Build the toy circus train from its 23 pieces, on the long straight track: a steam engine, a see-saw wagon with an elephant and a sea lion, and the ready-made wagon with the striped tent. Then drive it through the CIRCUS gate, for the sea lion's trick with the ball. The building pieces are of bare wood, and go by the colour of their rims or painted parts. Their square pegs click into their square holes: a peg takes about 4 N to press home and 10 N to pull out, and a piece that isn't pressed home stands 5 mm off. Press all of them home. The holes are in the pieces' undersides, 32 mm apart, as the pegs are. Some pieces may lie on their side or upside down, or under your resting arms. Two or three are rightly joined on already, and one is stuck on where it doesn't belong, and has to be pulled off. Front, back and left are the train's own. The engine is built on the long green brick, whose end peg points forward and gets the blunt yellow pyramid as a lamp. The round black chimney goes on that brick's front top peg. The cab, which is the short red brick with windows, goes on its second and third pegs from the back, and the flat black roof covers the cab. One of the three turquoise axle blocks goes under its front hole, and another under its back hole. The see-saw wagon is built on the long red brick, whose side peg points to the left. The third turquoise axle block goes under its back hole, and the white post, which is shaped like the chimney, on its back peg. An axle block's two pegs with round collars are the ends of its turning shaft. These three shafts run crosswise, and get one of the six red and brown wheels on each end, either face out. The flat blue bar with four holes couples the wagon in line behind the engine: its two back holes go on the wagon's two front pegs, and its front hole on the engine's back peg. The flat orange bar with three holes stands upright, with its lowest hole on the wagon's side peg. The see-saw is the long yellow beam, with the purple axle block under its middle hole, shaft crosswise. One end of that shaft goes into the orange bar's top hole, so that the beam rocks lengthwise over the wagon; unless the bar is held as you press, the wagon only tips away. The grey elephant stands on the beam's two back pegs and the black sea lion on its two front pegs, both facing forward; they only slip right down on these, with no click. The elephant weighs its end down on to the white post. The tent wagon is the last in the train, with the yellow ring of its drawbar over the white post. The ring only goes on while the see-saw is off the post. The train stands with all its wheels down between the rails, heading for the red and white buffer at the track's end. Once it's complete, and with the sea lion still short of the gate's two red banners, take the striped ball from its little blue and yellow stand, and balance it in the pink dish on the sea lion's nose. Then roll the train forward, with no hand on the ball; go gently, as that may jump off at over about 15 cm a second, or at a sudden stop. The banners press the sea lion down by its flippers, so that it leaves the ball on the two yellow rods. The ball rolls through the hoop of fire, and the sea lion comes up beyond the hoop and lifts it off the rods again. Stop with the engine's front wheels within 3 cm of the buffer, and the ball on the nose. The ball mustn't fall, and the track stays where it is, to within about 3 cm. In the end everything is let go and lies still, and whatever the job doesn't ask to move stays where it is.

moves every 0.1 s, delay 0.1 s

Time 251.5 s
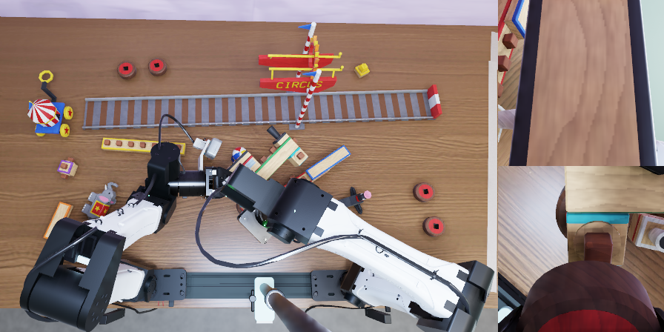C573 R506687278486598514570500572051 L500696296598518505519403482031

R497495505504500504490
R496492505504501504490
R497491505504501504490
R497491504504501504490
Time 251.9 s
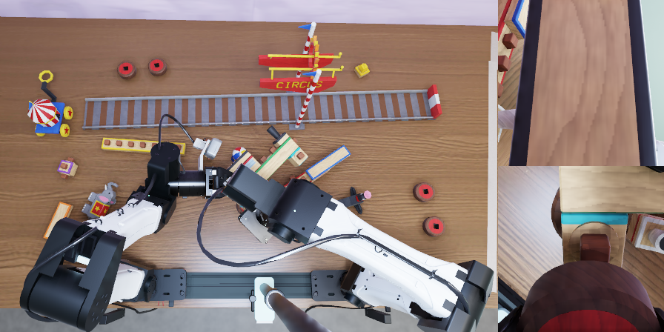C573 R506689278486598514569500572051 L500696296598518505519403482031

R497491504504501504490
R497492504503501504490
R498495503502501502490
R498498502
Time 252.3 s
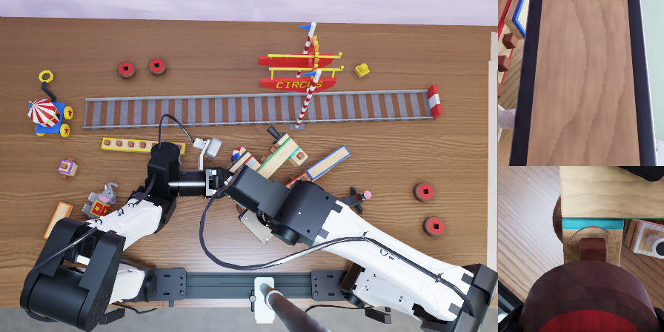C573 R505687278483597516570500572051 L500696296598518505519403482031

R499499501
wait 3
R494500504
R490501507
R487502509
